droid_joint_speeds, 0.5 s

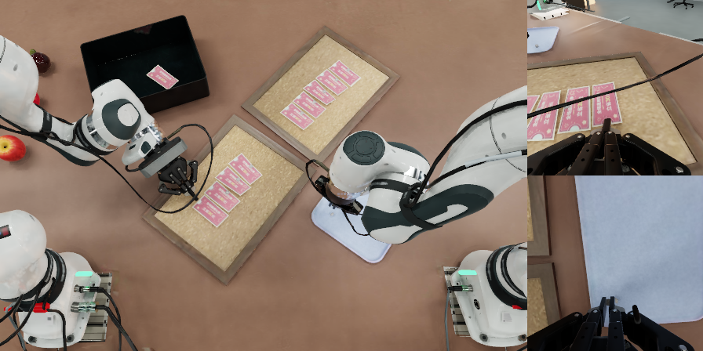R joints 35 9 25 -153 -11 161 112, 185 -157 50, -1 -1 -100, -66 -76 1, 9. L joints 26 38 -51 -146 -29 145 143, 217 213 23, -58 -51 -63, -65 76 -1, 0. Camera -91 12 1038, 34 1 -94, 0 -100 -1

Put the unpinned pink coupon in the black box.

[0.04, 0.12, -0.11, 0.00, -0.21, 0.11, 0.14, 1.00, -0.01, 0.04, 0.02, 0.01, 0.02, 0.02, 0.00, 1.00]
